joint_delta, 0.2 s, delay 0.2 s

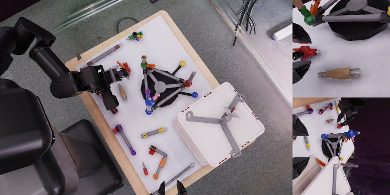R joints -51 -118 88 -128 -61 -21 37, 297 -303 272, 44 77 -46, 87 -49 0, 39. L joints -29 48 -80 -128 -82 67 -79, 373 173 61, 53 9 -84, -83 27 -49, 34. Camera 270 -193 1102, 13 21 -97, 85 -53 0

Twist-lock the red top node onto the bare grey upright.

R500500500500500500500501 L509487516548573482580499
